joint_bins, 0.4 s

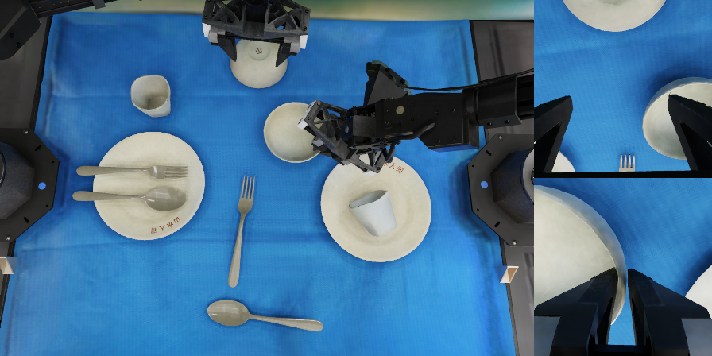R joints -8 9 38 -11 28 120, 78 -107 42, 14 25 -96, -48 -83 -28, 6. L joints 25 30 -21 -1 81 -59, 206 15 136, 0 0 -100, -11 -99 0, 66. Camera -137 6 678, 24 -2 -97, 1 -100 2

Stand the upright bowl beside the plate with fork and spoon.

129 111 121 132 153 123 0 128 128 128 128 128 128 254
